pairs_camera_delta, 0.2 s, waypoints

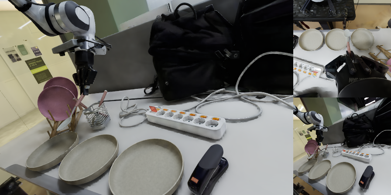R -253 -21 627, 3 100 -9, -84 8 54, 15. Camera 356, -29 -88 -38

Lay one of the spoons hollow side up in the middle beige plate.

position x=+40 y=+42 z=-15 rotation rx=-6.5 ry=+2.0 rz=+2.0 grip=-14
